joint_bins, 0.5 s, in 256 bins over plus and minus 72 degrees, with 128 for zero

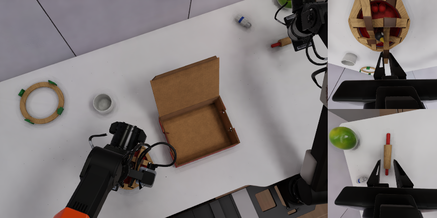R joints -14 130 -112 52 -17 77, 441 -497 53, 20 -38 -90, -97 3 -23, 34. L joints -41 109 -85 62 14 89, 259 164 73, 15 16 -98, -78 62 -1, 13. Camera 171 51 843, 24 -9 -97, -36 -93 0

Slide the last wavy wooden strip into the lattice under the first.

128 128 128 128 128 128 90 141 129 131 124 103 140 0
